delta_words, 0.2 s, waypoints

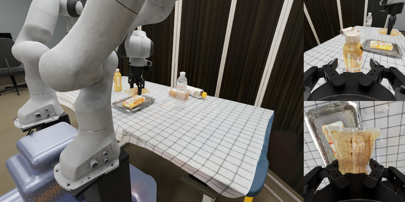R -98 305 857, -9 99 -5, 62 2 -78, 76. L -315 295 1186, 89 35 -28, -30 -1 -95, 85. Camera 411, 0 39 92, 100 0 0

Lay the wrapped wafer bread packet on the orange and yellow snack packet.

R left 13 down 5 away 33 tipnear 1 ccw 8 tipleft 1 L left 36 up 25 away 13 cw 1 tipright 1
